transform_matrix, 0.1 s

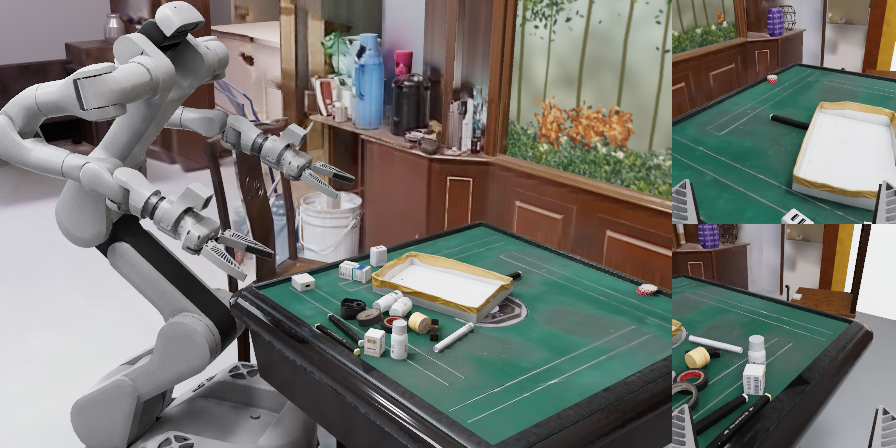R 332 -264 188, 92 0 -40, 1 -100 3, 119. L 336 263 205, 93 0 -37, -1 -100 -2, 119. Camera 1032 -1661 847, -33 88 -34, 94 35 0
right matrix: 0.396 0.009 0.918 0.332 0.029 -1.000 -0.003 -0.264 0.918 0.027 -0.396 0.188; gripper: 0.119
left matrix: 0.372 -0.006 0.928 0.336 -0.023 -1.000 0.003 0.263 0.928 -0.022 -0.372 0.205; gripper: 0.119

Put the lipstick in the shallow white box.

right matrix: 0.412 0.011 0.911 0.348 0.028 -1.000 -0.001 -0.265 0.911 0.026 -0.412 0.184; gripper: 0.111
